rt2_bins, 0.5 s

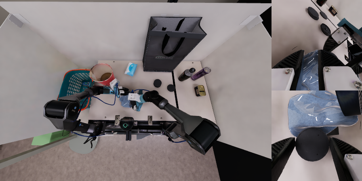R 202 -12 39, -2 43 -90, 99 -13 -9, 73. L 287 45 58, 8 -90 -42, -73 -34 59, 27. Camera 110 -25 690, 28 0 -96, 1 -100 0

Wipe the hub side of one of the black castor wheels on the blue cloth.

0 141 128 130 128 126 128 106 128 128 128 128 128 128 186
